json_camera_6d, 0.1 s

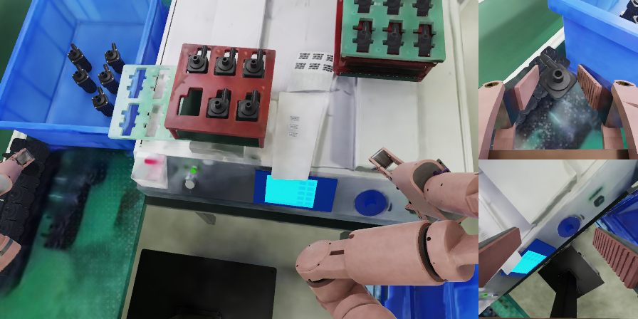R 282 48 619, 12 4 99, 63 77 -11, 81. L -538 0 802, -33 -31 89, 84 -52 13, 49. Camera 875, -7 -33 -94
{"right": {"position": [0.282, 0.048, 0.619], "rotation": [0.768, -0.637, -0.066, 0.629, 0.770, -0.107], "gripper": 0.081}, "left": {"position": [-0.538, 0.000, 0.802], "rotation": [-0.421, -0.797, -0.433, 0.844, -0.519, 0.134], "gripper": 0.049}}

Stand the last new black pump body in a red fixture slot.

{"right": {"position": [0.282, 0.048, 0.619], "rotation": [0.768, -0.637, -0.066, 0.629, 0.770, -0.107], "gripper": 0.081}, "left": {"position": [-0.511, -0.021, 0.751], "rotation": [-0.361, -0.829, -0.428, 0.896, -0.435, 0.086], "gripper": 0.007}}
